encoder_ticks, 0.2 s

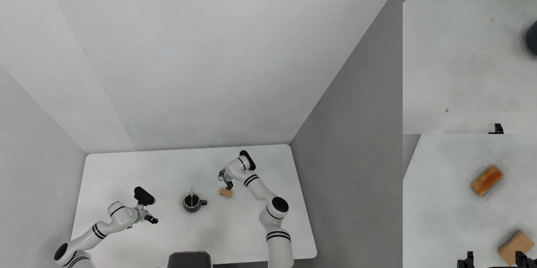R joints 67 98 57 38 67 -69 -91, 455 -139 90, 12 9 -99, -88 -46 -15, 61. L joints -23 -87 -68 -115 -51 93 166, 277 211 109, 13 -9 -99, -58 -82 0, 54. Camera 52 -28 1303, 49 1 -87, 1 -100 0
2809,3165,2697,2478,2807,1260,1016,61,1785,1059,1272,735,1466,3109,3938,54

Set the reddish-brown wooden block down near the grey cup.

2779,3177,2689,2541,2703,1266,1004,62,1787,1058,1268,733,1466,3101,3941,55
